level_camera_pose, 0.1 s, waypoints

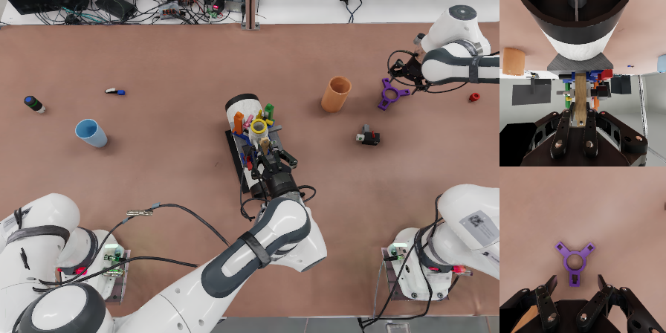R 574 954 678, 0 100 1, 83 0 -56, 84. L 42 785 353, -28 24 93, -96 0 -29, 24. Camera 1038, 0 94 35, 100 0 0
R643739420500600501583500444084 L510696338472524593404500471024

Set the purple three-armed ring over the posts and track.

R642739424500600500580500440084 L510696338472524593404501471000
